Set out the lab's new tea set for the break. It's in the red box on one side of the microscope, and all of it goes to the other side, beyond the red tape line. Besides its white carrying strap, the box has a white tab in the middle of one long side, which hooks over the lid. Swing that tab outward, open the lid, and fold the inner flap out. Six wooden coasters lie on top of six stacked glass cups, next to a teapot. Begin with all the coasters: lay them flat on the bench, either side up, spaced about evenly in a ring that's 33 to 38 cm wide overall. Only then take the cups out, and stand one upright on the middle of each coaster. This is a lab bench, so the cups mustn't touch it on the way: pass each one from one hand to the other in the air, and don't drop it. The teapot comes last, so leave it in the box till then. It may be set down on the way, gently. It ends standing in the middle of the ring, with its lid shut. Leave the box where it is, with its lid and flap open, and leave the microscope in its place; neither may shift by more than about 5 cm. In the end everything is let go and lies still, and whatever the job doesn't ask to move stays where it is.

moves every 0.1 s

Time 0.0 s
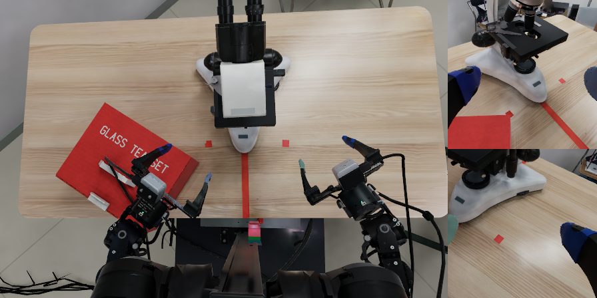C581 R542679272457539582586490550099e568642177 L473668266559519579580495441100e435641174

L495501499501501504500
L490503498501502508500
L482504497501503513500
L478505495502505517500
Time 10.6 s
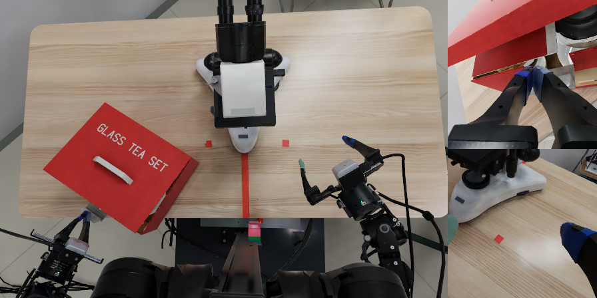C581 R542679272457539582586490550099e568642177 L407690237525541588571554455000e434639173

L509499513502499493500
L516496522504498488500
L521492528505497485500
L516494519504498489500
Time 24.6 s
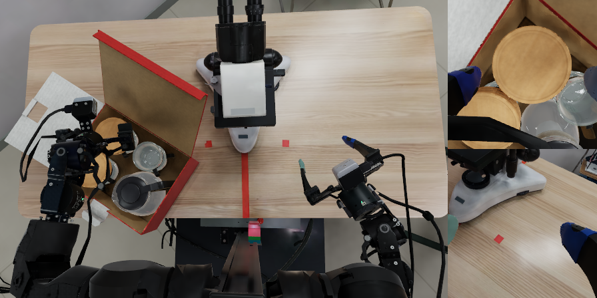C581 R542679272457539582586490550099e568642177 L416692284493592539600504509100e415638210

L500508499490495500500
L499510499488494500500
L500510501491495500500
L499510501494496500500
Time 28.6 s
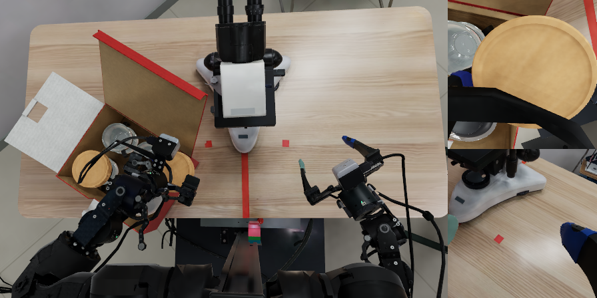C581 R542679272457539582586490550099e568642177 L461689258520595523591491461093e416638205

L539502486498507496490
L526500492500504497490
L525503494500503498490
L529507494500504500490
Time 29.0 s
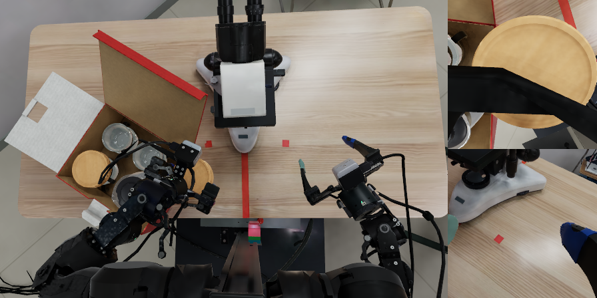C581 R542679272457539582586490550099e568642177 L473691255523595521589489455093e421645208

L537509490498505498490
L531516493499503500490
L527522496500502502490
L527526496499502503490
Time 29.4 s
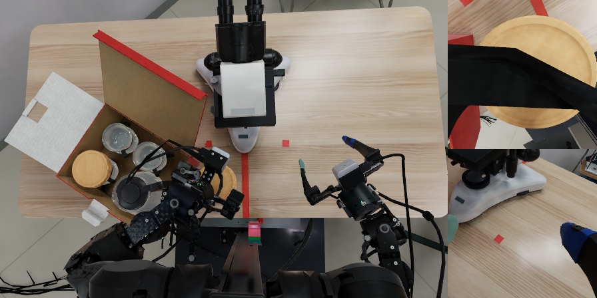C581 R542679272457539582586490550099e568642177 L485697252523595519586489451093e429654211

L517516498
L514518498500500503490
L516525501502500505490
L523531497501501504490
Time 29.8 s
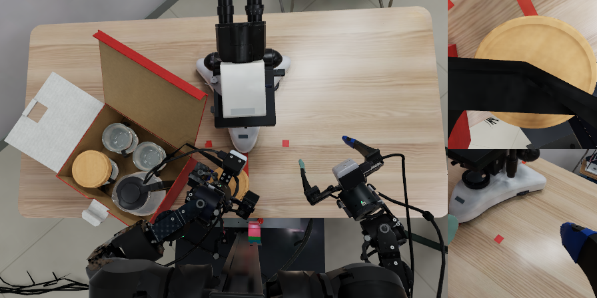C581 R542679272457539582586490550099e568642177 L492706252518596520586494450093e437658212

L514522498500501503490
L511523499501500504490e522509491
L513529501503500506490e528511489
L517533495500500505490
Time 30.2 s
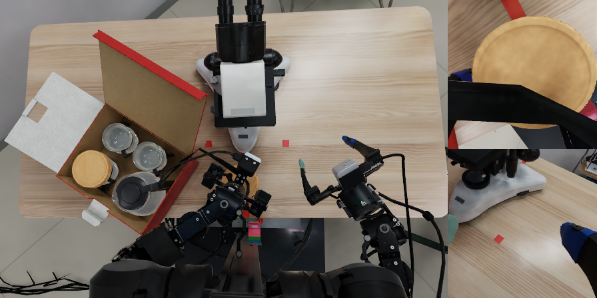C581 R542679272457539582586490550099e568642177 L497716253512596523586501450093e447662210

L510530496500501505490
L507526498501500504490
L504521499500500503490e516503493
L503518499e515502493
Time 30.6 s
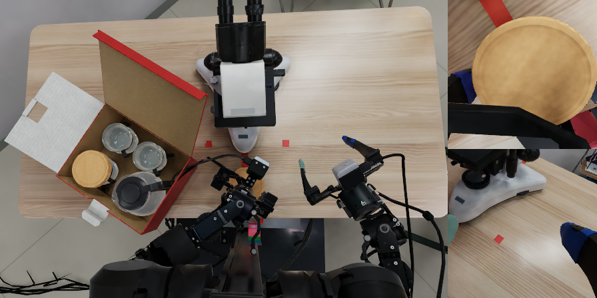C581 R542679272457539582586490550099e568642177 L501726253508597524586505449093e453664209

L501510498499500501514
L499503499500500501508
L501488500500500500506
L502477499
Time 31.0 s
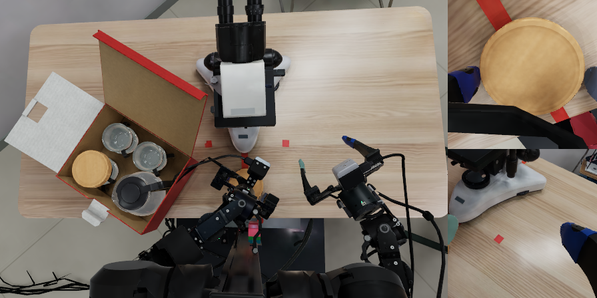C581 R542679272457539582586490550099e568642177 L501725252508597523585505448100e454664208

R494505498497499499500 L499468502502500497500
R488511495494498498500 L494465503502500496500
R488509496495498499500 L492473502502499497500e492498489
R485511495494497498500 L490474504502499494500e490497487
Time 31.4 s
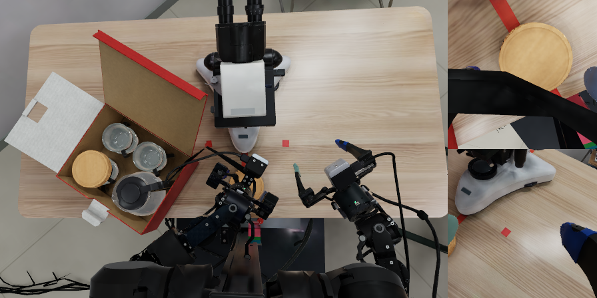C581 R538683270456546577585492553099e568643178 L500713253513596525586502449100e450663207

R481516493491496497500 L484472502501499492500
R476517492489496498500 L479468507502499492500
R484510496494498499500 L486479504502500495500
R484509496494497499500 L485480505502499495500
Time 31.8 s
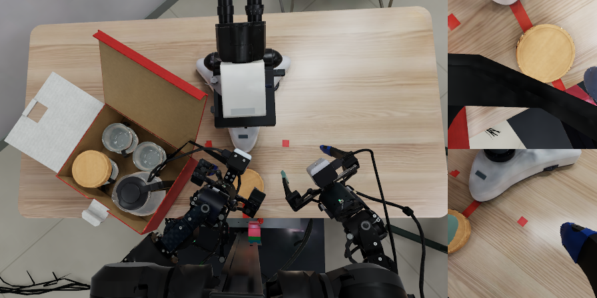C581 R532690267455557568582496557099e567645180 L494703255522594527586494450100e443661204

R481516494491496497500 L480477504500499494500
R476518493490496497500 L473472510502498494500
R483511496494497498500 L483481507502499496500
R483511495493497498500 L480485506501497498500
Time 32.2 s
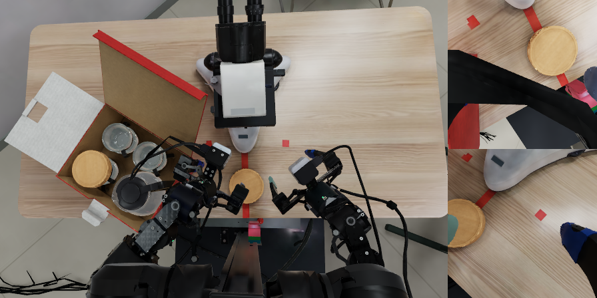C581 R525695264455567559579499562099e565649183 L486695257529591529587488452100e435657203

R480518493489496497500 L475483505499496497500e476485502
R476520492488496498500 L467481510500495499500e471481503
R476520492489496497500 L465486510500494500500
R476520491489496497500 L463491511499492501500
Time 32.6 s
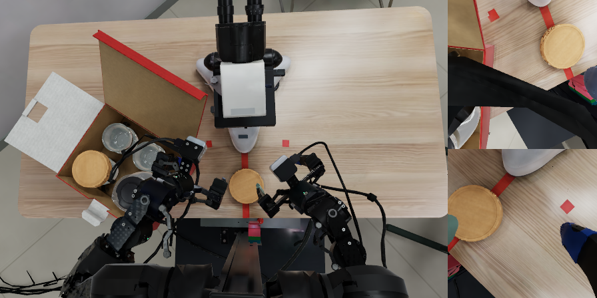C581 R516704260455578544575506566099e561654187 L474689260529591529590485458100e427651203

R475520492489496497500 L461495508497492502500
R485512496493497498500 L475498504498495502500e484484500
R485511496493497498500 L474500502498494504500e484482500
R483516493491497497500 L468501501497492504500
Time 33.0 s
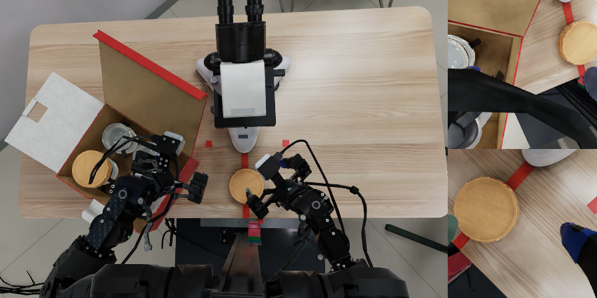C581 R510710257457584532573511568099e556657192 L463688261525593529593486466100e421645202

R476518492489496498500 L459501504497489505500
R485513495493497498500 L472501502498493504500
R489508498496498499500 L473502501498493504500
R492508496495498498500 L467502500497492505500e489482498
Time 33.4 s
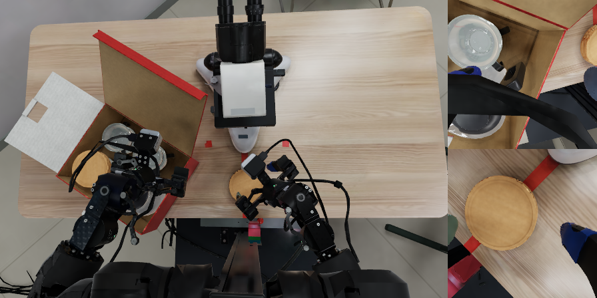C581 R505715255459588522571516569099e551660196 L451688262517594528597489477100e418641199

R489508496495498499500 L459503501496490506500e488480498
R492505498 L472502501498493504500
R496503499 L473502500498493504500
L468503499497493504500
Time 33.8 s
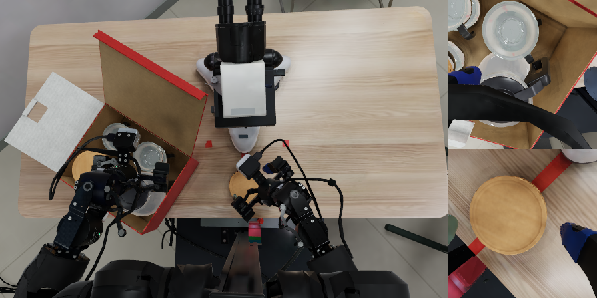C581 R503717254459589518570518569099e550661197 L439689262509596526599494488100e415636198

L460503500497492506500
L473502500498494504500
L474502500498495503500
L468503500498495503500
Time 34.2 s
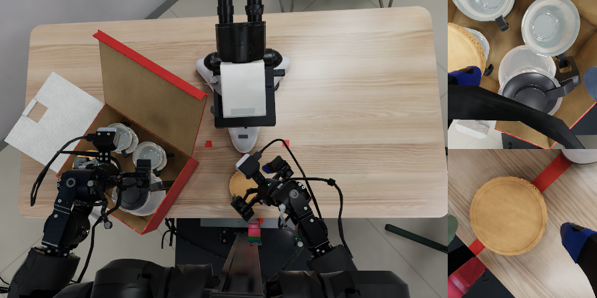C581 R502717254459589519570518569099e549661197 L427690262502597524600499496100e414634197

Re505500504 L459503500498493504500
Re505500504 L473502499499495502500
L476502500499496502500
R503501500 L475502500499497502500e496492503
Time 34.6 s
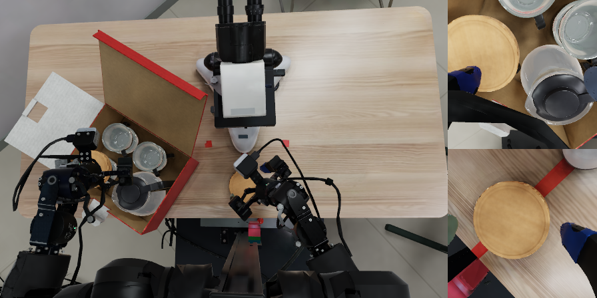C581 R501716254458589519570518570099e550661198 L416691262498597522600502503100e414632197

R502501500 L473502500499496502500e496492503
R501500499 L478501499498497502500
L482501499498498501500
L488500500
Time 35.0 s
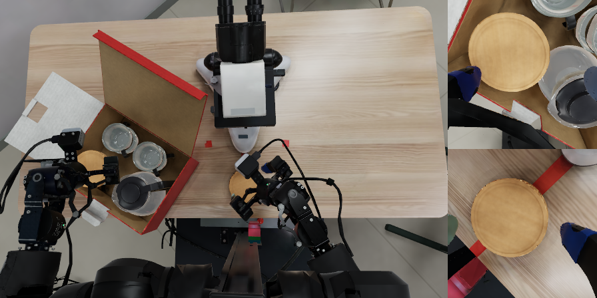C581 R502716254459589519570518569099e550661198 L408692261495598520600504506100e413630198

L491500501500498501500
L492500501
L491500501
L491501501499498501500
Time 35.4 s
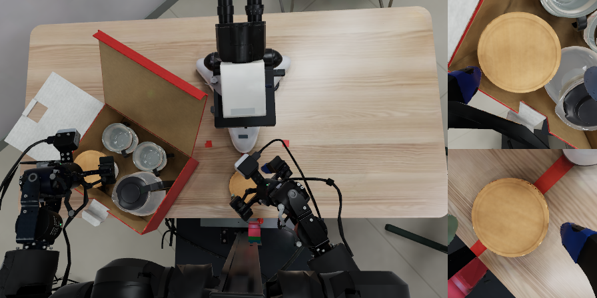C581 R502717254459589518570518569099e550661198 L405693261494598520600504508100e413630198

L490500501
L491500501
L494500500
L497499501
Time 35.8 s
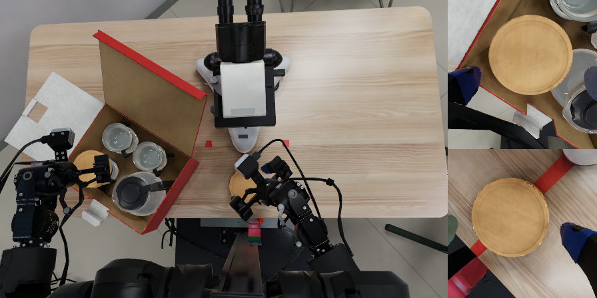C581 R502717254459589518570518569099e550661198 L403693262493598520599505510100e412630199

hold
hold
hold
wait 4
R500503501498500502500
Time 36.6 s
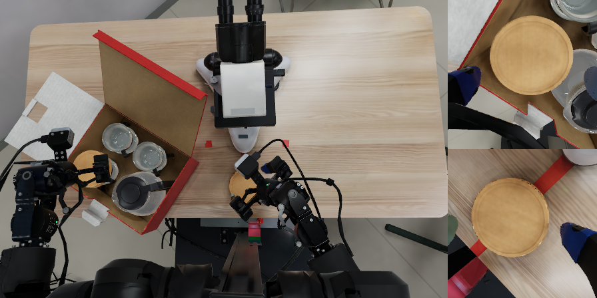C581 R501716254458589518570519569099e550661198 L403693262493598520599505510100e412630199

R499506502496500504500
R501507503496500503500
R502507503496501502500
R500507503497501503500
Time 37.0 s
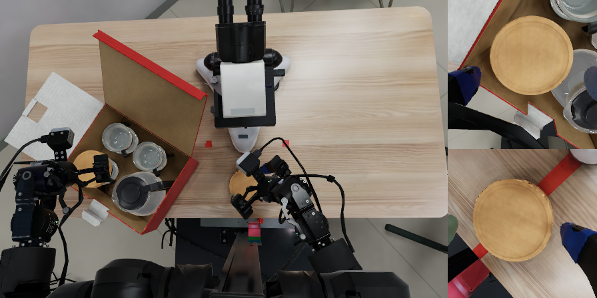C581 R501719254454588513568526568099e550661200 L403693262493598520599505510100e412630199

R500508503497500503500
R500508503496500503500
R500505503498501502500
R500505502
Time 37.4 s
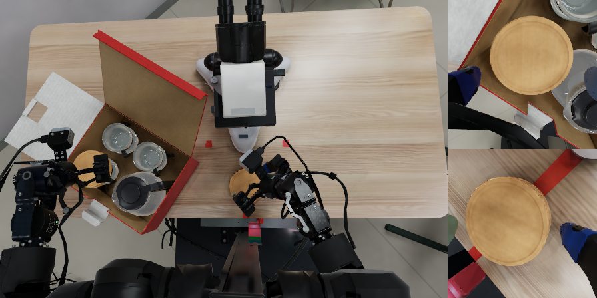C581 R501721255451587510568530567099e550662203 L403693262493598520599505510100e412630199

R500507501
R500508500499500501500
R500508501
R499507501
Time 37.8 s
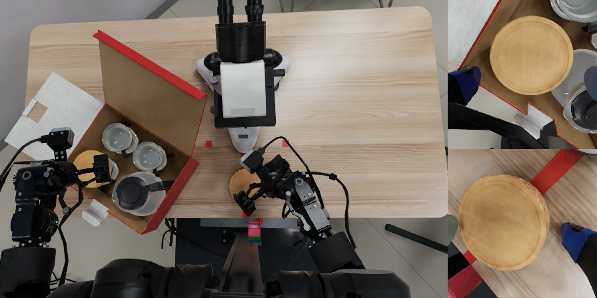C581 R502724255450586510568531567099e550662203 L403693262493598520599505510100e412630199

R499507501
R500500500500500500500
R500500500
hold
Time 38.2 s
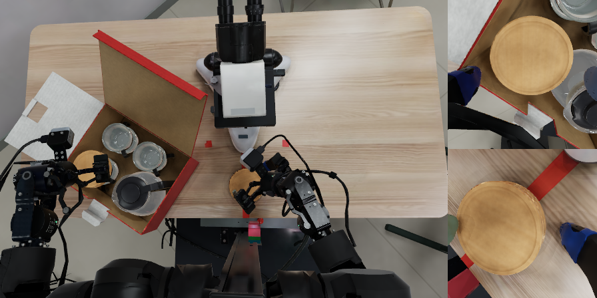C581 R501724256450586511567531567099e550662204 L403693262493598520599505510100e412630199

hold
hold
R498498498503500498500
R497497497505500494500
R495495494506500494500
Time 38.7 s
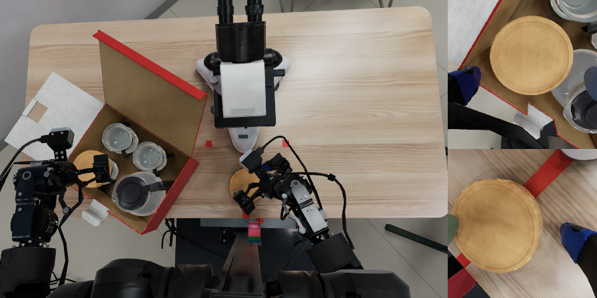C581 R502723256455588516570523568099e550662202 L403693262493598520599505510100e412630199

R493493494506499494500
R493497491505499495500
R491500490504500497500
R493505492507500494500
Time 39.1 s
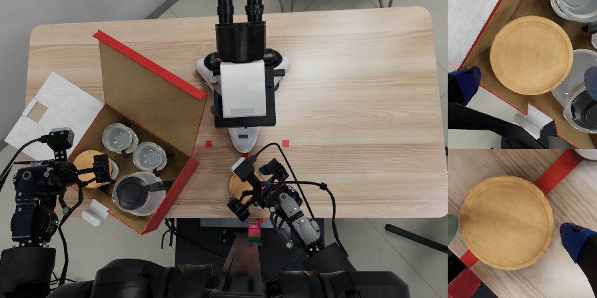C581 R501723254463590523571511570099e549661198 L403693262493598520599505510100e412630199

R495508496511500489500
R494505497507499493484
R495503496501499499484e503500504
R499501500500500500491e505500505
